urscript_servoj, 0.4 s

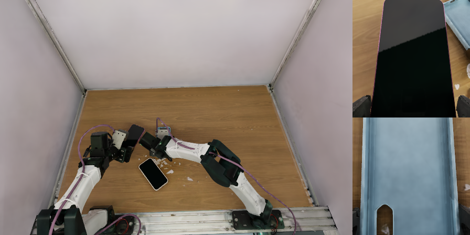R joints 58 133 100 -38 26 52, 340 84 17, 53 1 -85, 1 -100 0, 76. L joints 0 66 33 -15 17 18, 308 254 104, 64 -30 -71, -42 -91 1, 71. Camera -123 17 952, 57 0 -82, -3 -100 -2
servoj([1.0096, 2.3156, 1.7404, -0.6591, 0.4584, 0.9127]) # right
rq_move(36) # right
servoj([0.0078, 1.1436, 0.5789, -0.2663, 0.3040, 0.3064]) # left
rq_move(50) # left

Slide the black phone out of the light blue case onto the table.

servoj([1.0097, 2.3174, 1.7404, -0.6609, 0.4670, 0.9154]) # right
rq_move(150) # right
servoj([0.0073, 1.1433, 0.5793, -0.2730, 0.3078, 0.3079]) # left
rq_move(166) # left
